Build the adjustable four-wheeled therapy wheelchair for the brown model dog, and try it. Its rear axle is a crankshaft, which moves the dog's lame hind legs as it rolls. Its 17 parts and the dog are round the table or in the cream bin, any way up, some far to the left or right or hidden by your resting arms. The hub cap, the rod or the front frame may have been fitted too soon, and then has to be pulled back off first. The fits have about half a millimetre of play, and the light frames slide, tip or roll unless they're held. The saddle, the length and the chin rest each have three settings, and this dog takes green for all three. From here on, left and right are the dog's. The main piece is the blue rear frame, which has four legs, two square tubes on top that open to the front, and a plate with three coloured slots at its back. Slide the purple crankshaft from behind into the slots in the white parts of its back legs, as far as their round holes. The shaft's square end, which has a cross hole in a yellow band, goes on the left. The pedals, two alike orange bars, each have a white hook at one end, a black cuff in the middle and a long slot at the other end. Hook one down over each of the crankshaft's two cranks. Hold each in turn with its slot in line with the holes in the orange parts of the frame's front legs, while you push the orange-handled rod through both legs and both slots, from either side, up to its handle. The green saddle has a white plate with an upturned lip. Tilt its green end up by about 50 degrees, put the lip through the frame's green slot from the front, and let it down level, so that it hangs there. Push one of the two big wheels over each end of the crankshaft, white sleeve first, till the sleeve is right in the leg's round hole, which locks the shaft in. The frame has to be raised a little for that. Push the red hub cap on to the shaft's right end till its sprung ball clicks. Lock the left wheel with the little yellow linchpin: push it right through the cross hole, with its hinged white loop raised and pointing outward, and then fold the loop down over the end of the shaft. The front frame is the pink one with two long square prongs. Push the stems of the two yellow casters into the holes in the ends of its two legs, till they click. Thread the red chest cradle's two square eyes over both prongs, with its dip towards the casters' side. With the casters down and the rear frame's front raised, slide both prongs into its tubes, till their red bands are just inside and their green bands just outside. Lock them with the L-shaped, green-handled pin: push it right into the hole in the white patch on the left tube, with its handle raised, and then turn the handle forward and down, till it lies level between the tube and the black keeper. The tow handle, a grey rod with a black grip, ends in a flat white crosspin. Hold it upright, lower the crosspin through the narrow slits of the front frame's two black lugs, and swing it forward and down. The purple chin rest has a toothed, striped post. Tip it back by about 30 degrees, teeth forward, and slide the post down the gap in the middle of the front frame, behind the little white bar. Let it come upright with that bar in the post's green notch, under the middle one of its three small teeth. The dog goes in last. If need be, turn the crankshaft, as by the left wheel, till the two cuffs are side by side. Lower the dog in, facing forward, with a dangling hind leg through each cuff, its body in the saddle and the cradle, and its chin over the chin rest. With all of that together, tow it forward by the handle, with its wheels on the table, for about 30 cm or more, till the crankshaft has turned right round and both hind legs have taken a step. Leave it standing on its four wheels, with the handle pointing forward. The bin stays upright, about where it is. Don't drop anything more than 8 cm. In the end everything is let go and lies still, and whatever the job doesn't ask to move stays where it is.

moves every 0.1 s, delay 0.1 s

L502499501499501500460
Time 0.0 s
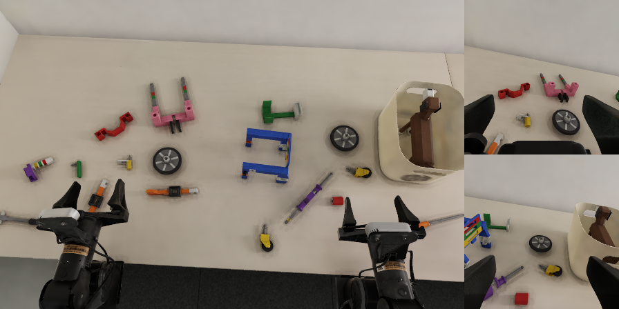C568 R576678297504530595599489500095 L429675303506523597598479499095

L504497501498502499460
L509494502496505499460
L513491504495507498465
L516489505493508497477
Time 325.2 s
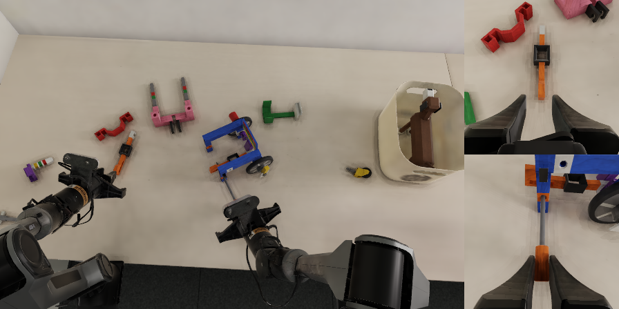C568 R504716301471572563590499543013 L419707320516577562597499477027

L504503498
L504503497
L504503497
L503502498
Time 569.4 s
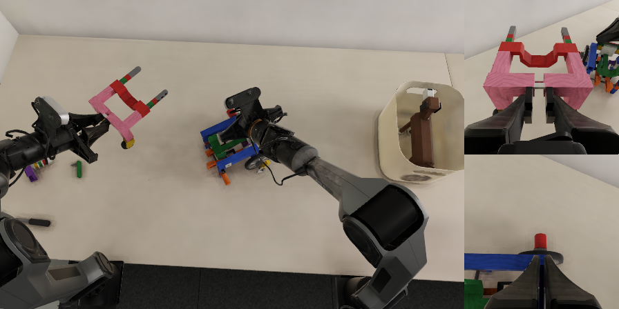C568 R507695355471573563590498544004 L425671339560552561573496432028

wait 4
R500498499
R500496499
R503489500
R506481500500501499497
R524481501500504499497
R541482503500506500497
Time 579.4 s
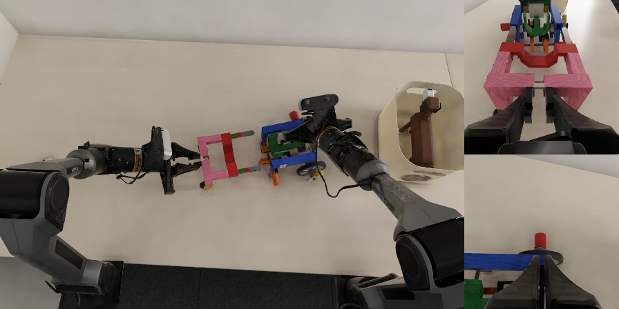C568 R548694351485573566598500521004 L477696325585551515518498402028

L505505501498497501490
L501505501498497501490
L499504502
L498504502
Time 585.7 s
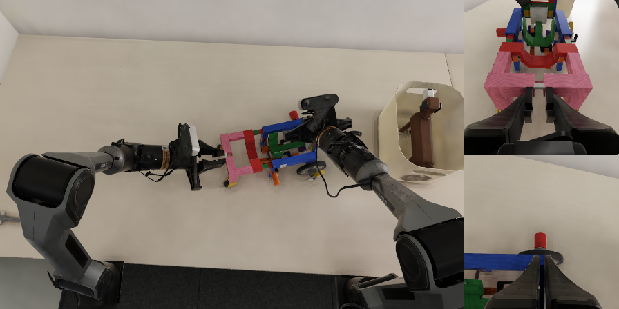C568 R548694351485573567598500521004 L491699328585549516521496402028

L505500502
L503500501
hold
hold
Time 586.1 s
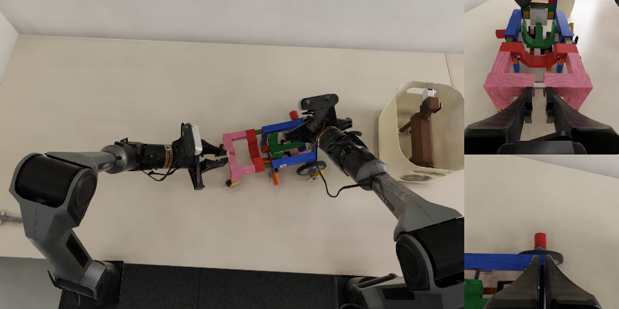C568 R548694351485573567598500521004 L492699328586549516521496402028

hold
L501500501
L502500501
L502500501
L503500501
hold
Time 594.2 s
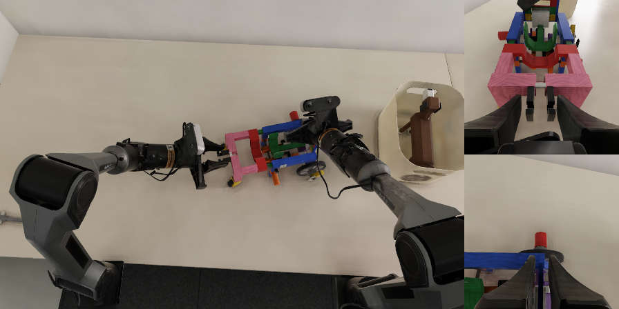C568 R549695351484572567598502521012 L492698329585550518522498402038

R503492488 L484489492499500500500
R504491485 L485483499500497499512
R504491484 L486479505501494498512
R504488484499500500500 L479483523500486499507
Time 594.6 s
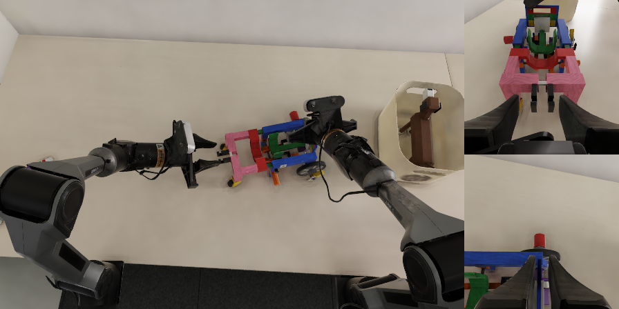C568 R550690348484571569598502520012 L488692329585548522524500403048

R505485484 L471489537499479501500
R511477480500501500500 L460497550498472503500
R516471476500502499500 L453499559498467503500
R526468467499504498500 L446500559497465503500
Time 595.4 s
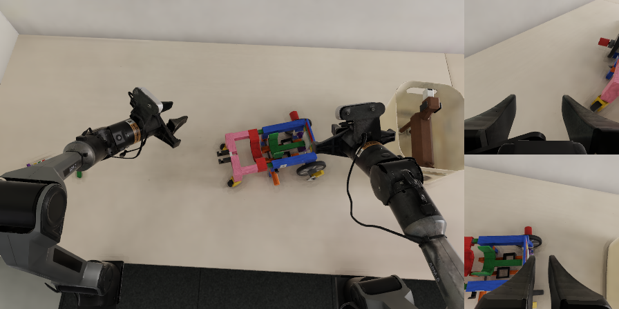C568 R562667329490570570599500515012 L460688358554553565577500436049

R520493435491499500500 L427506534492463500500
R510517458489498500500 L424508527490463499500
R502537483489498500500 L422510521489462497500
R500540499491499500500 L420512513489462496500
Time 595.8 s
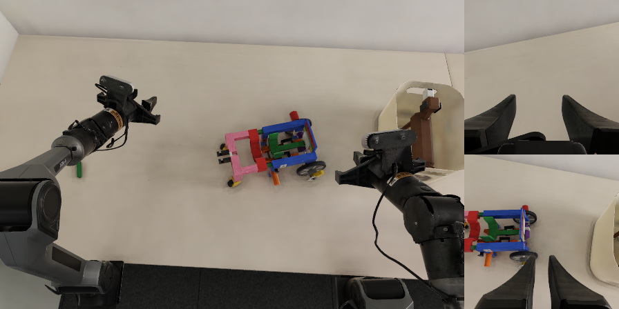C568 R566666313489576564599501516012 L438689367526559577596496471049

R500535505493500500500 L420514507489461495500
R500521506497501500500 L420515498488460493500
R501512505 L421516491487459492500
R501508504 L425517481486458490500
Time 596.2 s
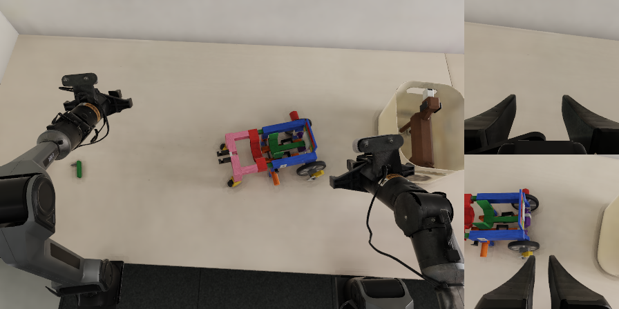C568 R566674314489580560599502516012 L414691368496567575598489515049

R501506502 L428518475485458488500
R501506502 L436519468484459485500
R501507502 L443520463484460483500
R501505502 L455521458484461481500
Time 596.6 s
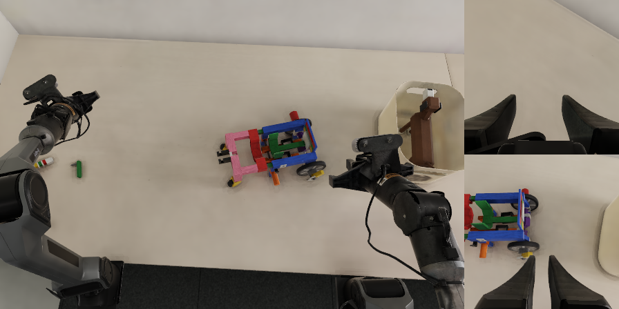C568 R566674314489579560599502516012 L394695360476579557578481559049

R500503501 L462520455484462481500
L472519454485463479500
L480517454486463477500
L491514456486464474500
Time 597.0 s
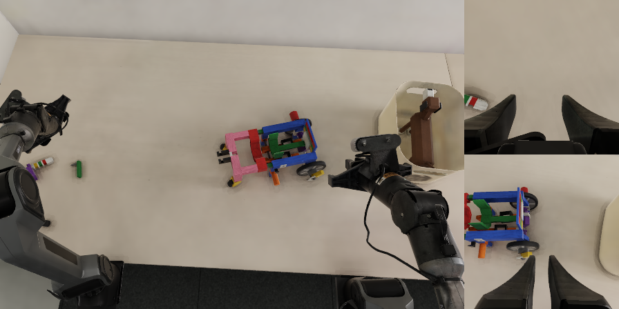C568 R566676314489580559599502515012 L384698348476591533543480588049

L498511458487465472500
L508507462487467470500
L514504465488468469500
L520499472489470467500
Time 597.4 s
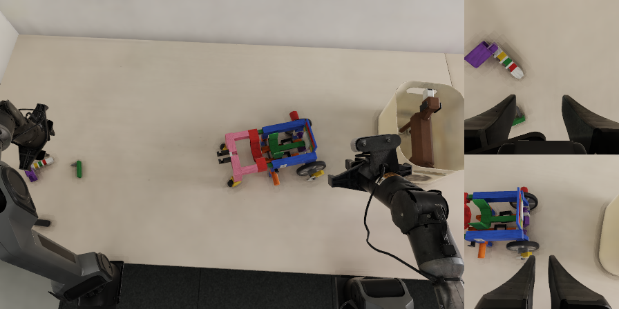C568 R566676314489580559599502515012 L384699337496599516502485599049

L524497476491472465500
L520511485492480473500
L515527490492488481500
L509531495494495490500
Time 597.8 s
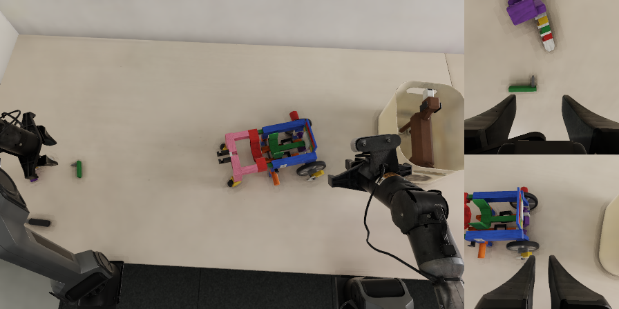C568 R566676314489580559599502515012 L389700332522597510474496597049

L507527497496498495500
L505518497498499498500
L504511496
L503508496498500498500
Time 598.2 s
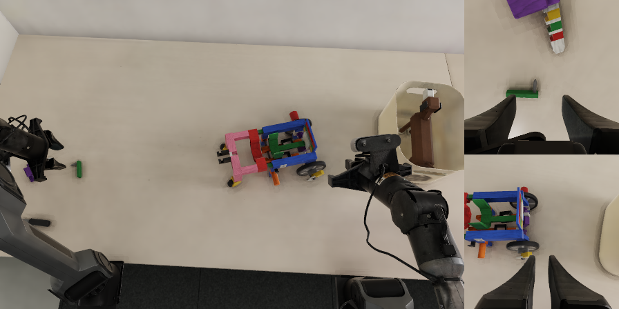C568 R566676314489580559599502515012 L389705333524597510472497596049

L504506495497500498500
L504506495497500498500
L504506495497500498500
L504505495497500498500
L503503496
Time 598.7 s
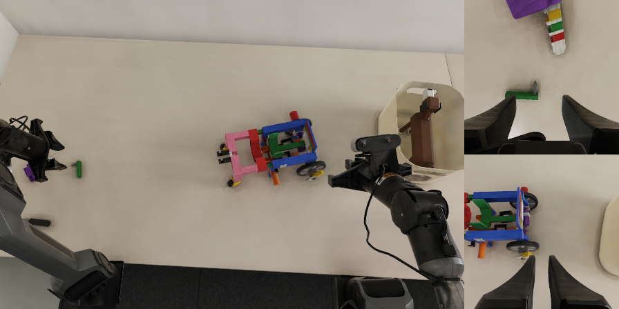C568 R566676314489580559599502515012 L389706333525597509472498596049

L502502497
L501501498
hold
hold
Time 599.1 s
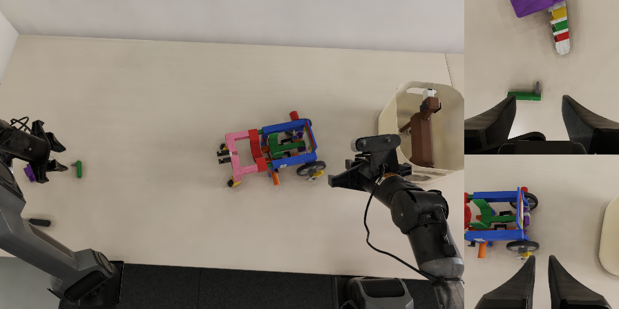C568 R566676314489580559599502515012 L390707332526596508472500596049

hold
hold
hold
L501502500501501500474
L501505500501501500474
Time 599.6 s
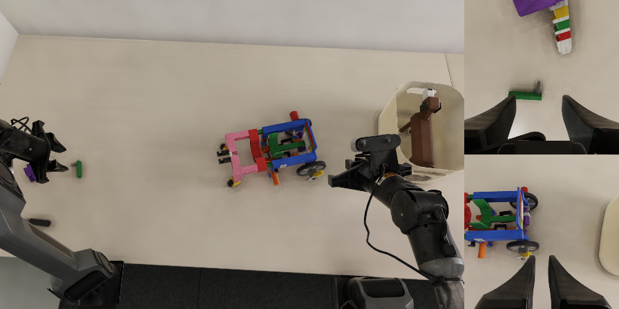C568 R566676314489580559599502515012 L390707332526596507472500596038

L501505500501501500485
L501507502
L501508503502501501500
L501508504
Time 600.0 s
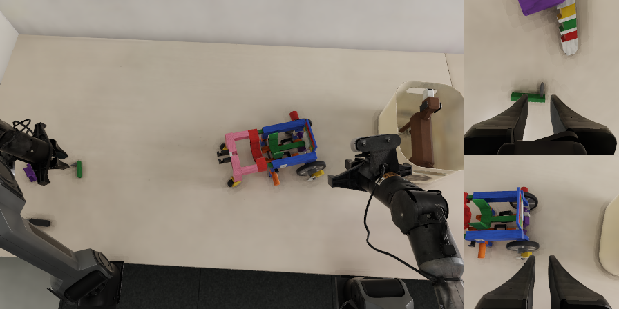C568 R566676314489580559599502515012 L391709331526596506472501596023

L501508504
L502508505502502501500
L502508504
L502508504
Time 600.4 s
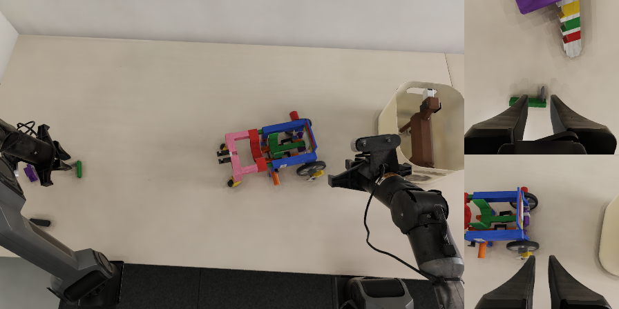C568 R566676314489580559599502515012 L391711331526596506474501596023

L502508504
L501508504503501500500
L502508504503501500500
L502508504503501500500
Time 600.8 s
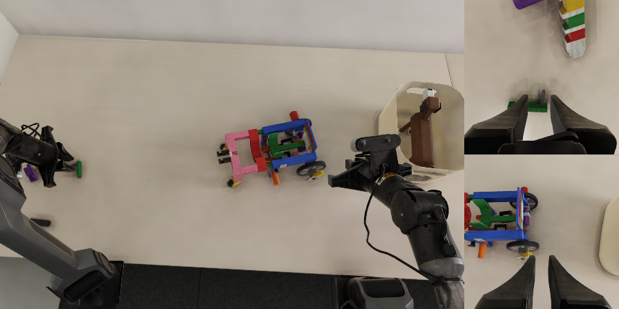C568 R566676314489580559599502515012 L392714331526596506475501597023

L501507504
L500505504
L500505504
L500503504
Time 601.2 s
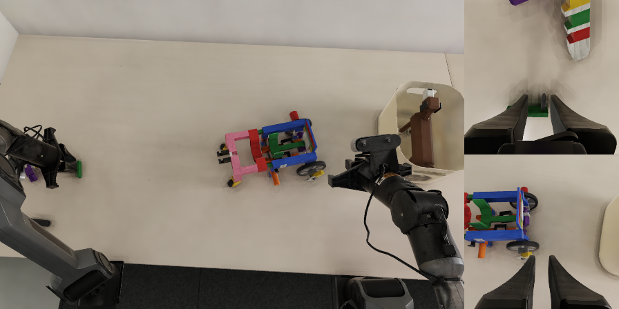C568 R566676314489580559599502515012 L392716331526596507475500597023

L500502504
L500501504
L500500503
L500500503
L500500503
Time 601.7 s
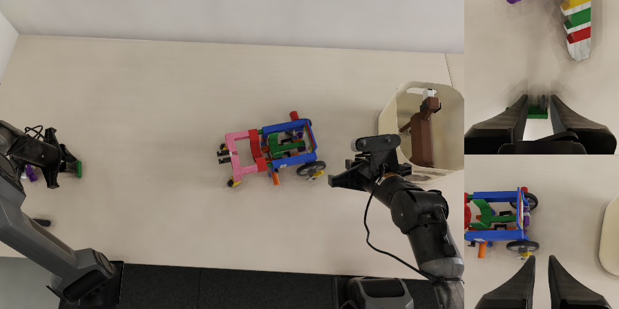C568 R566676314489580559599502515012 L393716332527596507475500597023

L500500502
L500500501501501501476
L500500501500501501476
L500500501500501501490
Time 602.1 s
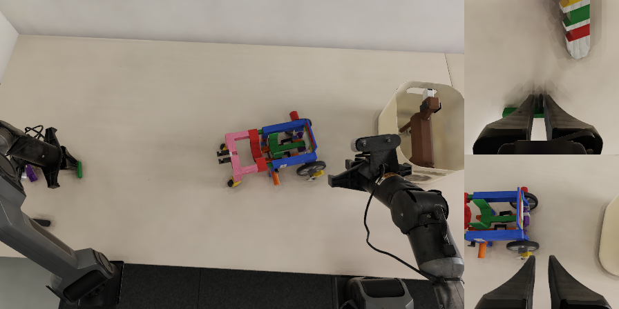C568 R566676314489580559599502515012 L393716332527596508476499597003

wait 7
L499498500
L499495500
L500486500
L500478500
R502500504502496496514 L513473510502499498497
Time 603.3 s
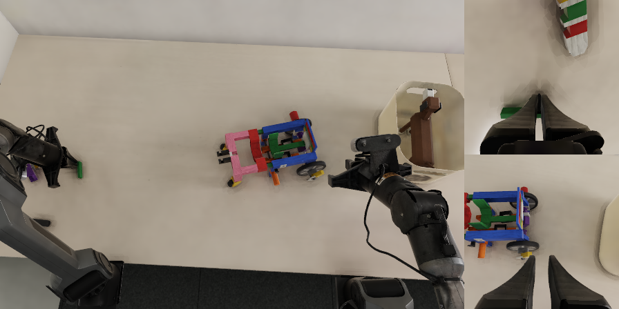C568 R566676314489580559599502515012 L393714332525596508477499597003

R503500507503493491514 L526473518503498496497
R504498515507486482507 L545475527504497493497
R504497522510481475500 L557477533505495491497
R500495526513475470500 L565477533505494489497
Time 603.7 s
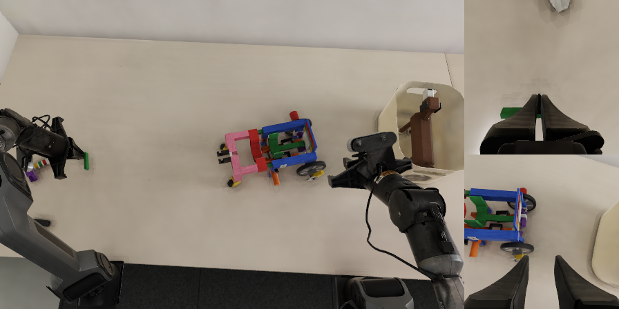C568 R568675318494578562595487527025 L404708339529595511476497597003

R496493528514472468500 L568477531505494489497
R489492527514470468500 L570476527504494488497
R484492526514470468500 L571476525504495488497
R477492523514469470500 L571475520503495487497
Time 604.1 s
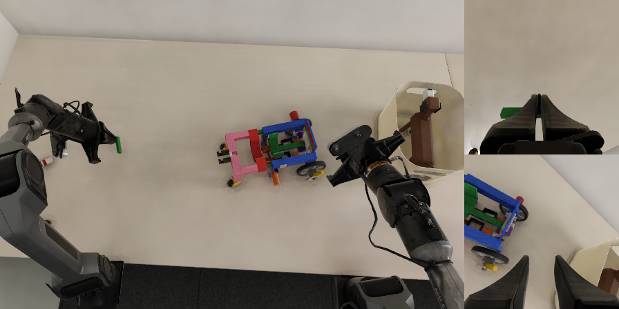C568 R567672328497569572571451550025 L427703347539591514472497596003

R473492521514468471500 L571474517502495487497
R467493517514467472500 L572472512501495486497
R462494514515466472500 L573472508500495486497
R457496510515465474500 L573471503499495485497
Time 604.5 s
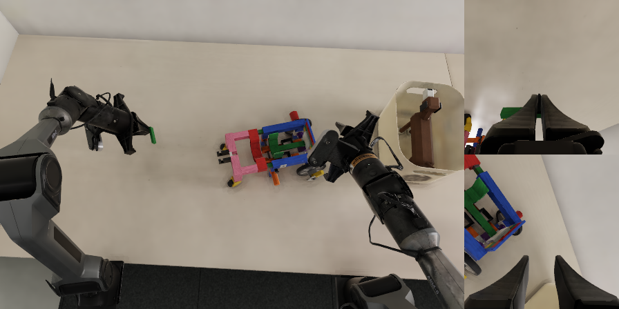C568 R557669336490560580531426560025 L451697349550585515469501595003

R454498506514465475500 L572470499499495485497
R451501500514464476500 L572469494498496485497
R450503496514464476500 L571469490496496485497
R448506490514463477500 L570469484494497484497
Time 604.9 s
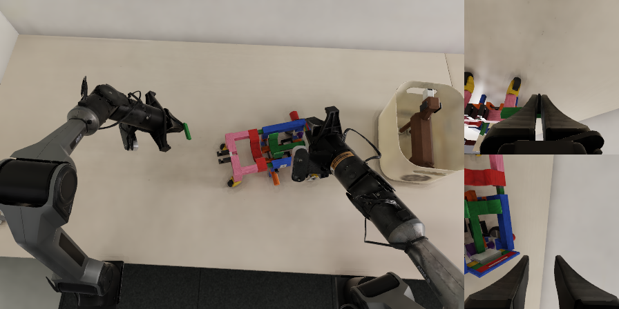C568 R541668338473552581486415550025 L474691347561578514467509594003

R447508485513462478500 L569468481493497484497
R447511479512462480500 L561469481494497486497
R448513474512461481500 L553471481494498487497
R455514475510467485500 L538475486496498490497
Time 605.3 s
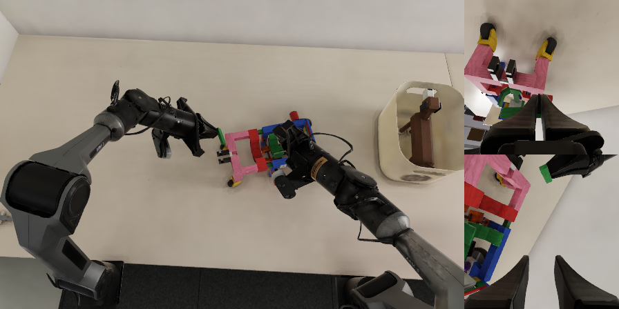C568 R523670333451551571449418524025 L494684339571570509468521593003

R461515478509471487500 L528479490497498492497
R474512489505483492500 L516483496498498494497
R483510499502492496500 L508486500499498496497
R492504503 L504488502500498497497
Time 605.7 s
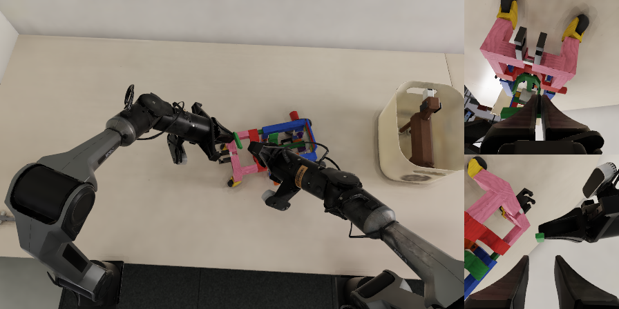C568 R512675328441553560436424504025 L500682336574567507468525591003

R496499504 L502489502501499497497
R498496503 L502489502501499497497
R498496503 L502489502501499497497
R498496503 L502491502
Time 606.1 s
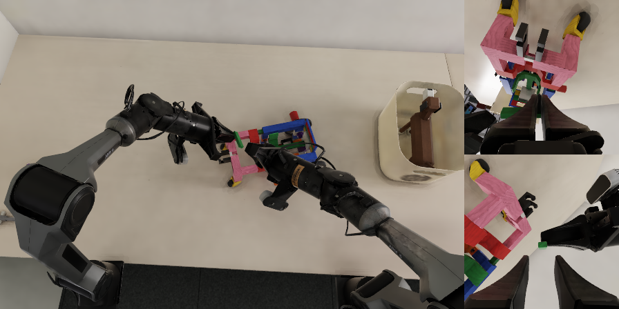C568 R511675328441553560435424503025 L501681337574566508468525591003

R498496503 L501494501
R498497502 L500497500
R499498501
hold
